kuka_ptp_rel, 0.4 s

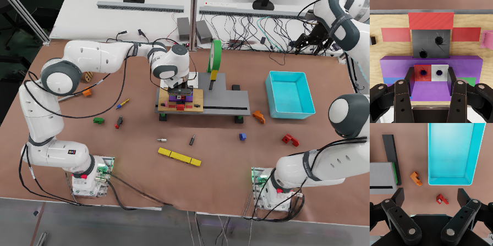R joints 0 2 -5 -93 0 91 -5, 549 -569 427, -8 -1 -100, 3 -100 0, 87. L joints 1 39 -58 -100 33 117 110, 428 36 172, -4 0 -100, -3 100 0, 47. Camera -163 -22 1113, 41 2 -91, 7 -100 1

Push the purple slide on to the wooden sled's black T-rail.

R: GRIP(87.6)
L: PTP_REL {A1 0.89, A2 -1.81, A3 -1.38, A4 -3.32, A5 -0.65, A6 1.40, A7 -1.56}
L: GRIP(5.9)
